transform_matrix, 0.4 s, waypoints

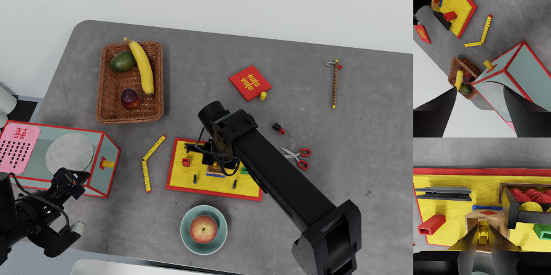R 364 2 56, 2 15 -99, -1 -99 -15, 13. L 234 289 211, 62 -17 -77, -51 66 -55, 62. Camera 144 5 765, 38 4 -92, 11 -99 0
right matrix: 1.000 -0.013 0.016 0.364 -0.015 -0.989 0.148 0.002 0.013 -0.148 -0.989 0.056; gripper: 0.013
left matrix: -0.605 -0.505 0.615 0.234 -0.729 0.663 -0.172 0.289 -0.321 -0.552 -0.769 0.211; gripper: 0.062

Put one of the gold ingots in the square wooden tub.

right matrix: 1.000 -0.012 0.005 0.363 -0.013 -0.990 0.142 0.002 0.003 -0.142 -0.990 0.039; gripper: 0.000
left matrix: -0.605 -0.506 0.615 0.234 -0.729 0.663 -0.172 0.289 -0.321 -0.552 -0.770 0.211
